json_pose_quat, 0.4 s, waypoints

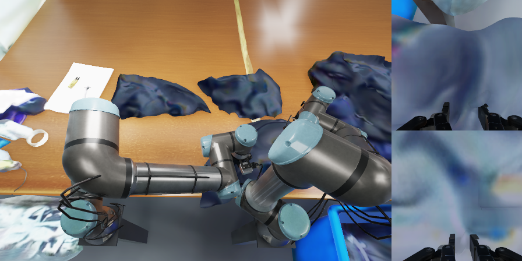R 418 -510 104, -2 4 -100, -24 97 4, 24. L 252 -209 100, 2 -3 -100, -28 96 -3, 44. Camera -100 -21 1004, 51 -1 -86, 1 -100 1
{"right": {"position": [0.418, -0.510, 0.104], "rotation": [0.009, 0.123, -0.992, -0.021], "gripper": 0.024}, "left": {"position": [0.252, -0.209, 0.100], "rotation": [0.009, -0.139, 0.990, -0.015], "gripper": 0.044}}

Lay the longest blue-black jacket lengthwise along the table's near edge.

{"right": {"position": [0.419, -0.509, 0.127], "rotation": [0.012, 0.123, -0.992, -0.035], "gripper": 0.000}, "left": {"position": [0.253, -0.209, 0.125], "rotation": [0.016, -0.139, 0.990, -0.032], "gripper": 0.004}}
